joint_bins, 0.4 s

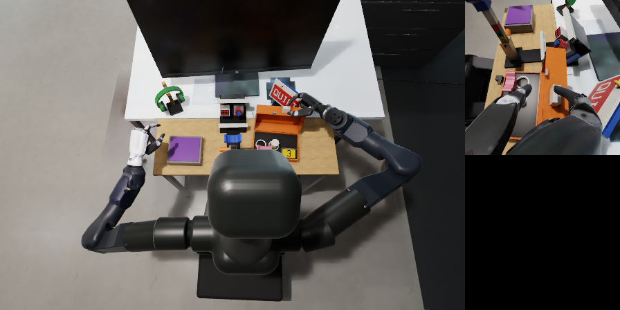R joints -74 -71 81 -7 57 14 -5, 484 -196 219, -1 77 -64, 100 -4 -7, 31, tips 16 92 171, 17 140 186, 0 92 117, -19 97 119, -36 103 117. L joints 4 63 -10 -23 5 -3 31, 385 310 239, 64 -72 -28, 61 26 75, 32, tips -3 94 164, -3 144 176, 10 97 113, 24 100 112, 41 104 109. Camera -16 19 1138, 31 1 -95, 0 -100 -1

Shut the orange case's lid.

119 129 149 139 126 117 127 79 128 128 128 128 128 128 128 128 128 128 128 128 128 128 128 129 129 131 129 129 129 130 99 128 128 128 128 128 128 128 128 128 128 128 128 128 128 128
